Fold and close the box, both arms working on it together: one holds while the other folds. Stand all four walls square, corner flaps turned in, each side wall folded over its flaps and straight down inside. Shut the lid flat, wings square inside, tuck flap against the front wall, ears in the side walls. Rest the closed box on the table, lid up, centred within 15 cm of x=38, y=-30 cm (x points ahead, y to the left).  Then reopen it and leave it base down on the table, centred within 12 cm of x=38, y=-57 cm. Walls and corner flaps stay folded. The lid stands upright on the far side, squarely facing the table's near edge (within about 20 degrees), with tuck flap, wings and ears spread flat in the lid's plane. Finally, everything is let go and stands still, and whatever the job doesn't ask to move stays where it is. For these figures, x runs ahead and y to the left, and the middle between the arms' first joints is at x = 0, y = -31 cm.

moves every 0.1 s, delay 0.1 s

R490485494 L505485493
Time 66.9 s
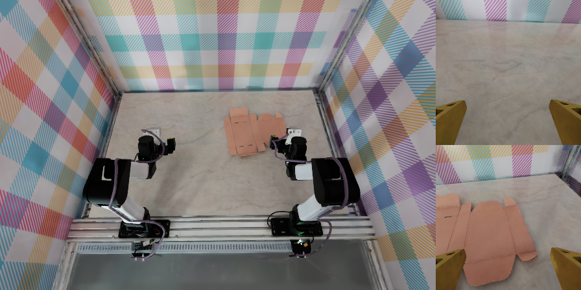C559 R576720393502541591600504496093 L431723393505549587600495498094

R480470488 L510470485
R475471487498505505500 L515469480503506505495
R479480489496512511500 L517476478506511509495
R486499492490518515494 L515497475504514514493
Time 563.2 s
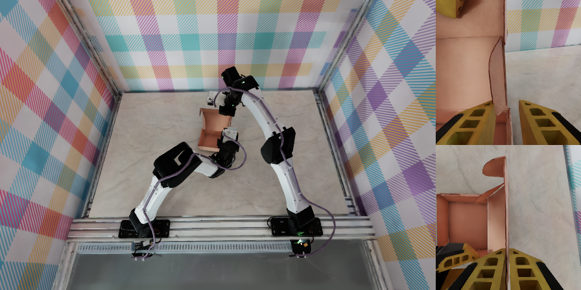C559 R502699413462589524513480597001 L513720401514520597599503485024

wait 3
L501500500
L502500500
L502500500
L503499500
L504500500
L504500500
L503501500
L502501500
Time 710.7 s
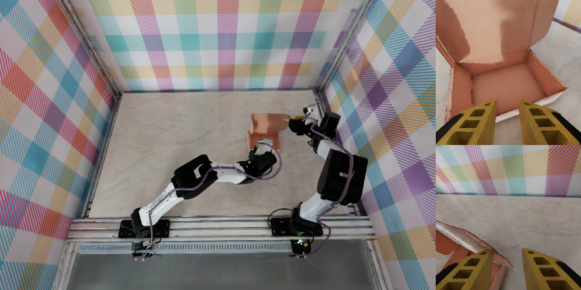C559 R582701405458539582591519538030 L552728383532541585594501465024

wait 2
R500501498 L499497500
R500501495 L500494500
R500501492 L500491500
R500503489 L500487500
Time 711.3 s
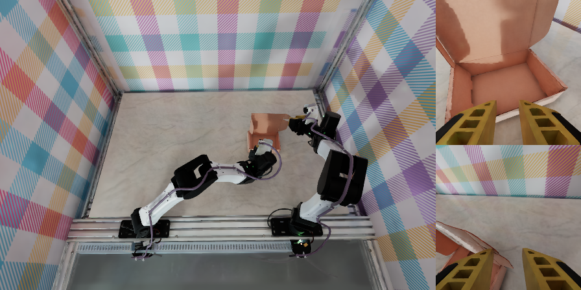C559 R582700405458538583591518538030 L552728383532541585594501465024

R498511478495506497500 L497475499
R495520467491511494500 L494464498
R491529465487515492500 L486457504499503494506
R489535468484517491500 L479451512499506488506
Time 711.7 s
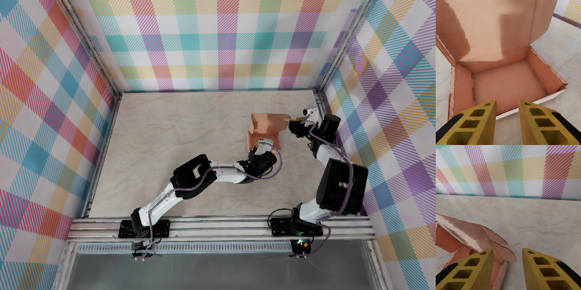C559 R579698399465539585594513533030 L550728381531546583593504463027

R491543472482519492500 L476443521499507481506
R495549471480521492500 L478434528501508476500
R498551476479522492500 L488426524504506477500
R505541482483518494500 L503427515507505479500
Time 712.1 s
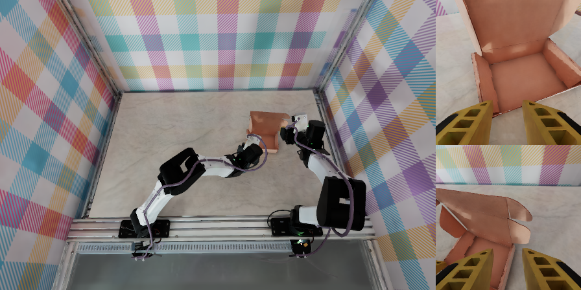C559 R572704393476549584597508523030 L538728385536553577591497460032

R511532487487514496500 L515428508510504481500
R510536488487515495500 L512425508511503482500
R507533488488512496505 L510429509511502484500
R505531489489508497505 L510429508511501484500
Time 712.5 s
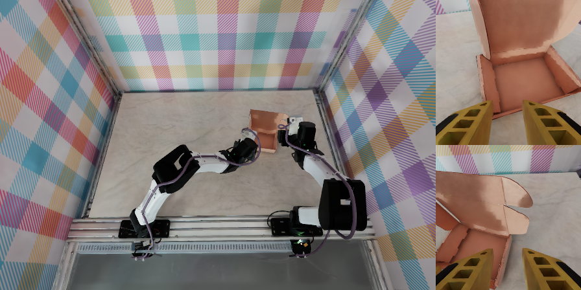C559 R571708392489556582599505510032 L537724387541553574590492457032

R504537488486510496500 L505425511511500485500
R502541488484512495500 L501424514511499486500
R501539488485510495500 L500427514511499486500
R504535490487510495500 L500426514511499486500
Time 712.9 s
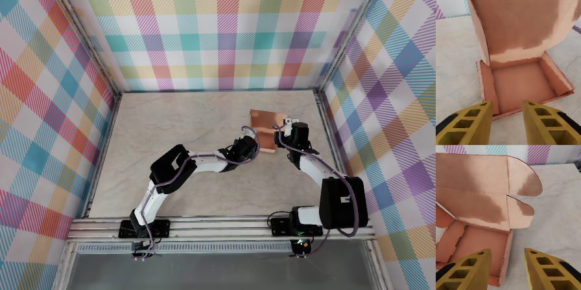C559 R569712391494561579600503506035 L536721387542553574589490456032

R509530494489509496500 L502430514511500487500
R507531496489507497500 L504433514511500487500
R507530497489505498500 L505434514511499487500
R506523497491504498500 L506434513511499487500
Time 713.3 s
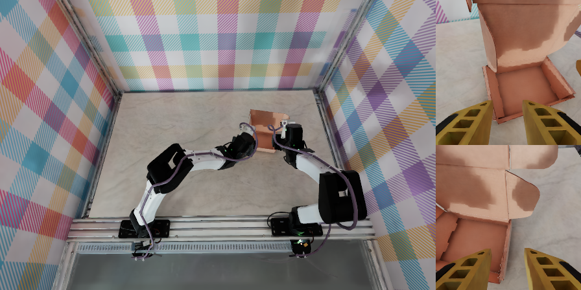C559 R569718390499567574600502500035 L535719389542553574589490456032

R506521498492504498500 L507431514511499486500
R506518497493504498500 L509430514512499486500
R506518496493503497500 L509429514512499485500
R506517495494503497500 L511427514513499484500
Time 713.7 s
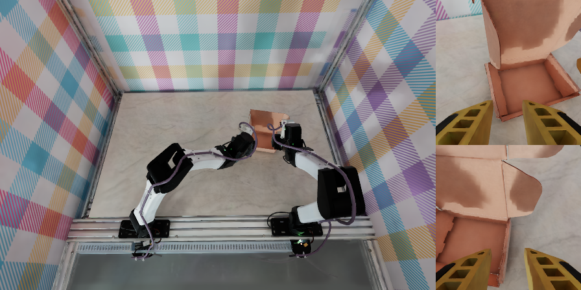C559 R570719390499568573600502499035 L534720389541555573590491456032

R505516495494503497500 L511427514513499484500
R505516495494503498500 L511427514513499484500
R505516495494502498500 L511427514513499484500
R504517496493502498500 L509430514513499485500
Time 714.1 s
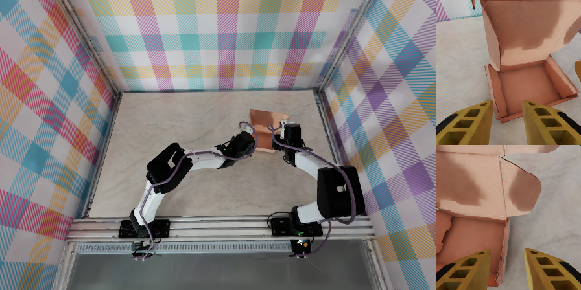C559 R570720390500569572600501498035 L534717390542553574589490456032

R503515498494502499500 L507442512511499487500
R502513500495501499500 L505462510508500491500
R501508501 L503481507505500495500
R501504500 L502489505503500497500
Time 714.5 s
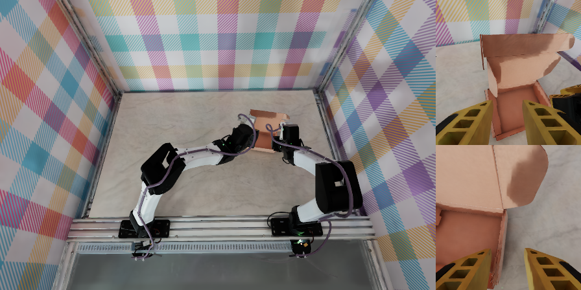C559 R571725390502573568600500497035 L536704393546544578589486456032

R501502500 L503489503503500496500
L504490502503500496500
L504490502503500496500
L504490502503500496500
L504490502503500496500
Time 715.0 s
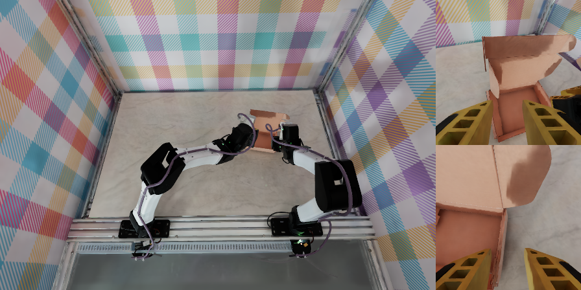C559 R571725390502573568600500497035 L536703394546543578589486456032

L503492502502500497500
L502494501
L502496501
L501498500
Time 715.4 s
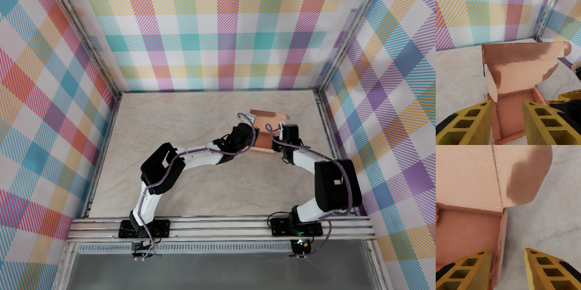C559 R571725390502574568600499497035 L536701394547540579588484456032

hold
hold
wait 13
R497501502500504500500
R494502505500509500500
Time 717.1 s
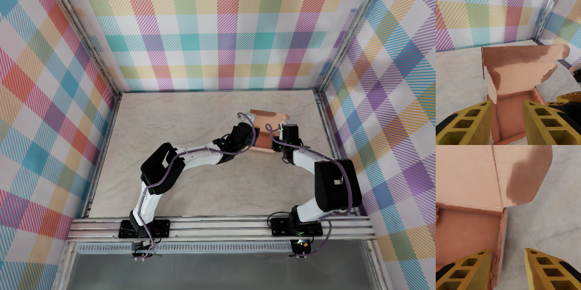C559 R571725390503574567600499497035 L537701394547540579588484455032

R492503506500512500500
R491503506501514501500
R497505505500512501494
R502507504500509501494
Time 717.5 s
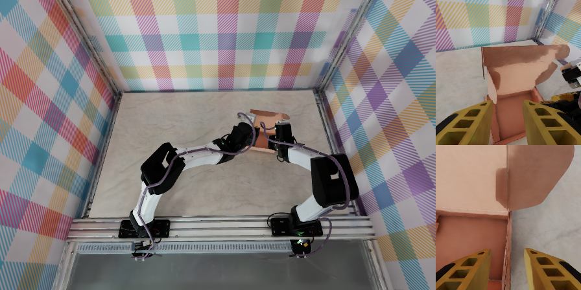C559 R567726392509574567599498489034 L537701394547540579588484455032

R504509504499506501493
R503510504499504501500
R502505504
R501504504
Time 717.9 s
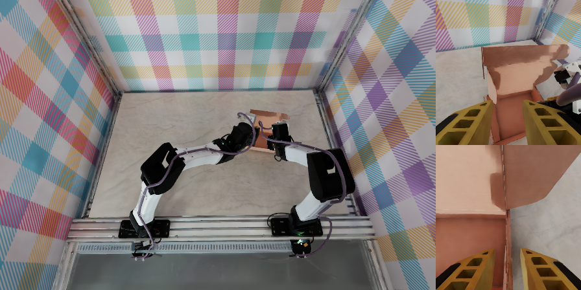C559 R568730393512576564599498484026 L537701394547540579588484456032

R500503504501502501500
R500506504501502501492
R500506505501502501492
R501503505502501501490
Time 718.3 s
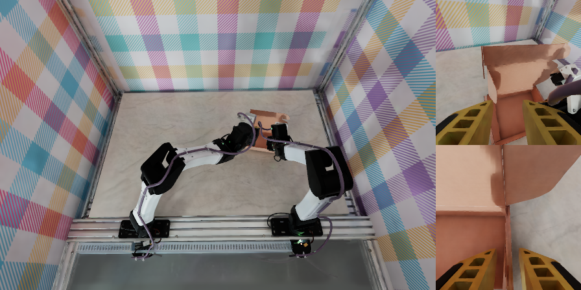C559 R568732392512577562599497484020 L536701394547540579588484456032

R500500506503501502493
R500497506504501502494
R500496506504501502500
R500497505504501502500
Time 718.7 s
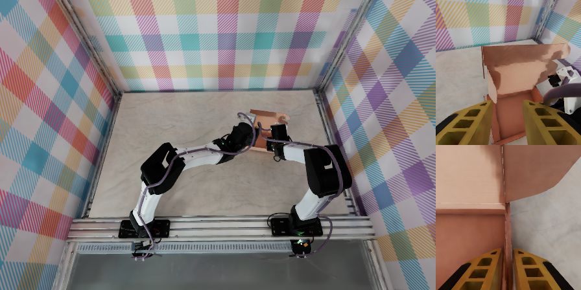C559 R568733393512578562599497484009 L536701394547540579588484456032

R500497505503501502500
R500497504503501501500
R500499503
R500499502
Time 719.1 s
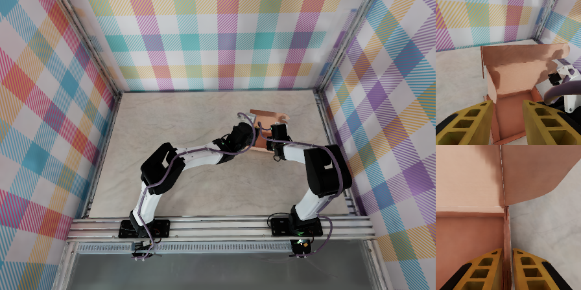C559 R568733394512576563599498483009 L536701394547540579588484456032

hold
hold
R500502499
R500502498
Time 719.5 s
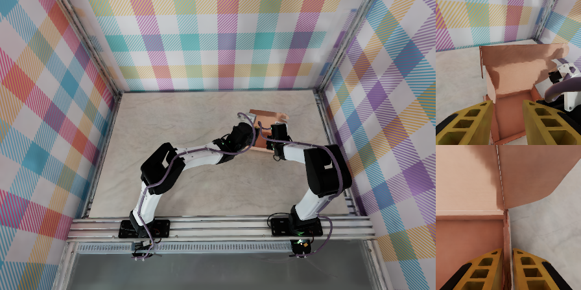C559 R568732394512576564599499483009 L536701394547540579588484456032

R500502498
R500502498
R500502498
R500502498
R500501498
R500502498
R501501498
R501501498
R500501498
R500501498
R500501498
R501502498
R501502498
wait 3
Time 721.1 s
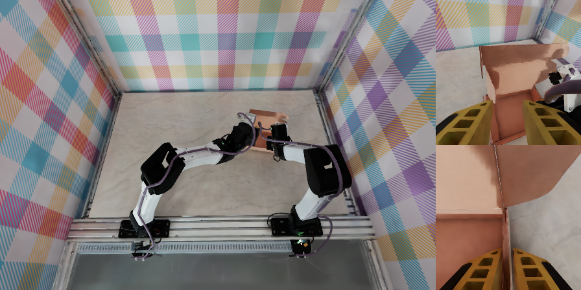C559 R568733394512576564598499483009 L536701394547540579588484456032

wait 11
R500500500500498500500 L499500500
R500500500500496500500 L498500500
R499499501500494501500 L496500500
R499498502501492501500 L495501500
R497497503501491502500 L494501500
R495496503502490502500 L493501500
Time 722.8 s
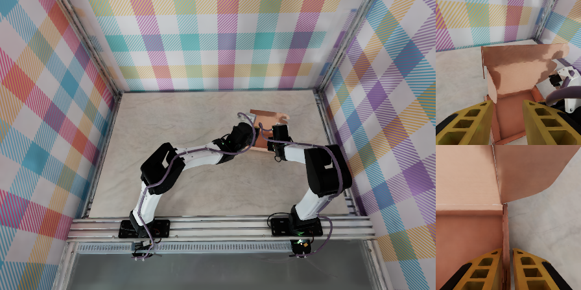C559 R569734393512577563599497485009 L536701394547540579588484456032

R493494505502489503500 L492501501500499500500
R493493505503489503500 L492501501
R493493504503488503500 L491501502
R493493504503488503500 L491502502
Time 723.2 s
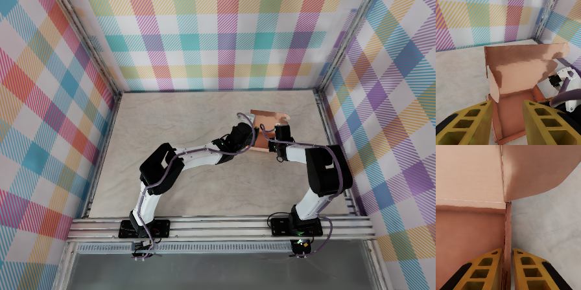C559 R569735393507577563600497492009 L536701394547540579588484456032

R493492504503490502500 L491502503
R493492503502493502500 L493501503
R493492503502494502500 L494500503
R493492503502495502500 L495500503
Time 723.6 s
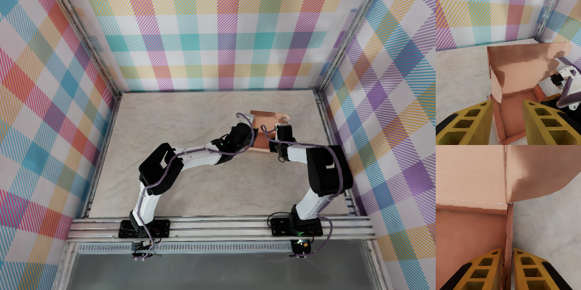C559 R569735393505577563600497497009 L535701394546541579588484456032

R494492503502496503500 L495500503
R494492503502496503500 L495500502
R496492503502498502500 L498499501
R498492503 L500498501
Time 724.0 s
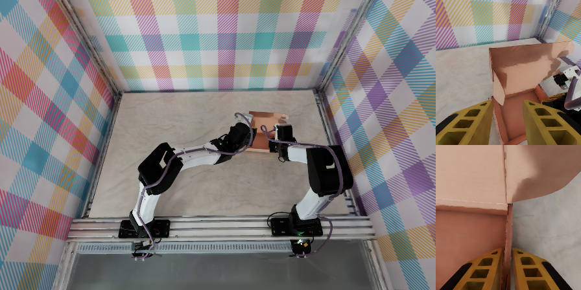C559 R568734393501577564600499501009 L533702394545541579589485457032

R499494502 L501497500
R500496502 L501498500
hold
hold
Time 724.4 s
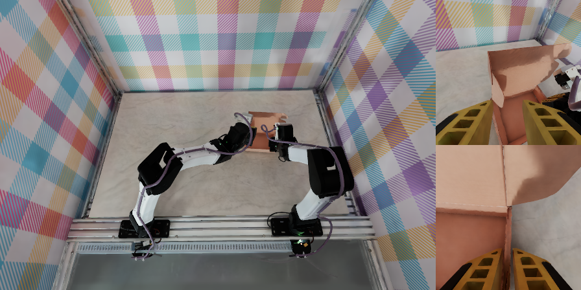C559 R568733394500576565600499501009 L533701394546540579589484457032

hold
hold
R500499501501500500495
R500499501501500500495
R500499501501500500495
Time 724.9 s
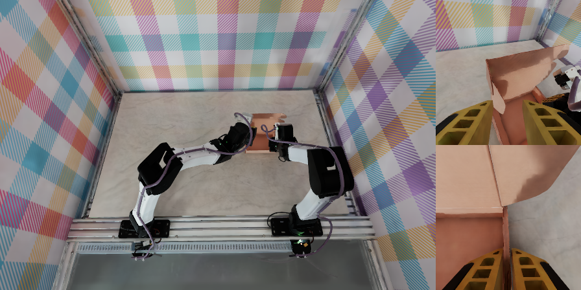C559 R568733394500576565600499501006 L533701394546540579589484457032

hold
hold
R500499501501500500509
hold
hold
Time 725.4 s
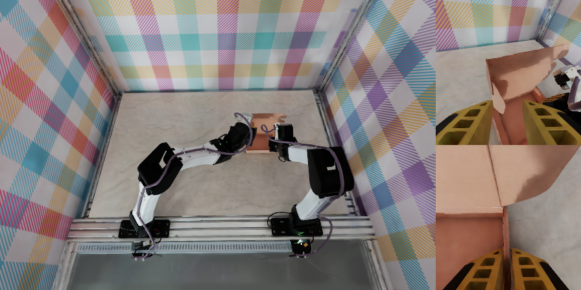C559 R568733394500576565600499501006 L533701394546540579589484457032

hold
L498502508
L497503517
L495504525
L495504531
L497505523
